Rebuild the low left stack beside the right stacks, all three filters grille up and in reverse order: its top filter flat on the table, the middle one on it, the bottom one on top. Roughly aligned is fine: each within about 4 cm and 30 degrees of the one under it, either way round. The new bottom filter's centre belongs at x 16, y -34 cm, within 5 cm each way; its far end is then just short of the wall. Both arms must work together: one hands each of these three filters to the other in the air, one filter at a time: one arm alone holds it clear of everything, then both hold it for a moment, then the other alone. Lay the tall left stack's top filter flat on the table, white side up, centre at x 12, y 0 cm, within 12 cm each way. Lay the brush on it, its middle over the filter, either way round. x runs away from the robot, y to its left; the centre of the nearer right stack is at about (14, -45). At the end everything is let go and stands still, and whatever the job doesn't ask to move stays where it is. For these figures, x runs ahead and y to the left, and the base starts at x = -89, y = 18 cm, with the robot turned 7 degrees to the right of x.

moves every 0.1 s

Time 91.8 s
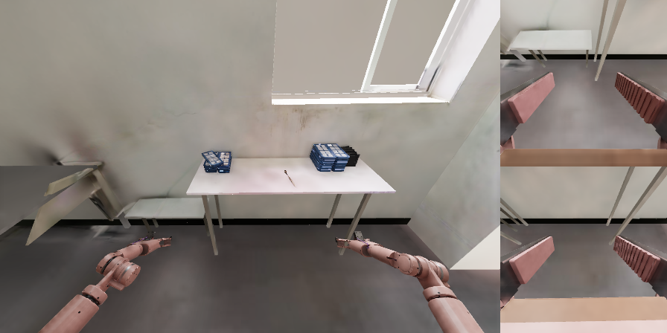C533 R612691378498569572600501502081e617634252 L389691380498568573600502501081e387633253 E500532

R499496499499499499460 L502496499499501500460 B500500499
R500493498498498499460 L503490499498503501460
R498484496495496498460 L506480497494506502460
R496475494493494496471 L511471495491508503471
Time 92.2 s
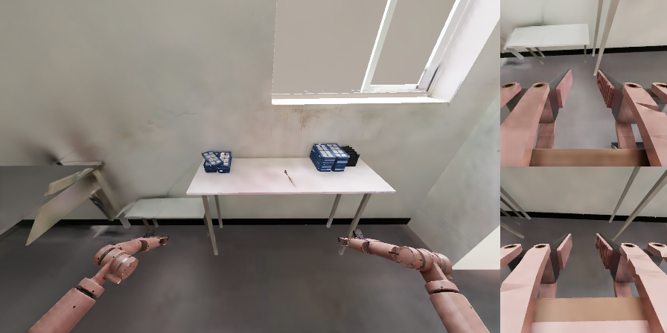C533 R609687375495574567600500508032e619633256 L391686377501574567600504495033e382632258 E500532

R493464494492491495486 L516460496490510504486
R491458492490489494495 L518454494488512505495
R491453493489489494500 L520450495487513505500
R491452493489488494500 L520449495487514505500
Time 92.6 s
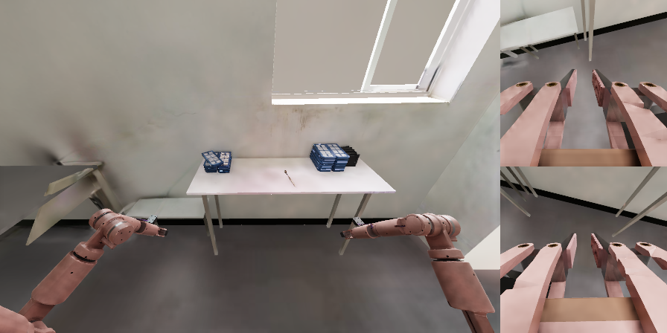C533 R605672371491584553597496523023e625630270 L398671373504586551598508479023e377627275 E500532

R490451494489488493500 L520447496487514504500
R490452494489489493500 L520448494486513505500
R489450494489488494500 L521448495487514505500
R489451493488488494500 L521449495487514504500
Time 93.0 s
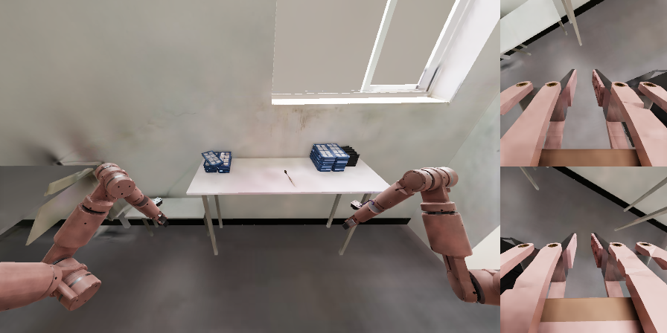C533 R599651366491594534590493544022e627616295 L406650369505596528590507458023e380612302 E500532

R488452494489489494500 L520449494486513504500
R488452494489489495500 L520450494487513504500
R488453493488489495500 L518458496490511503500
R488455493489489494500 L515466496491509503500
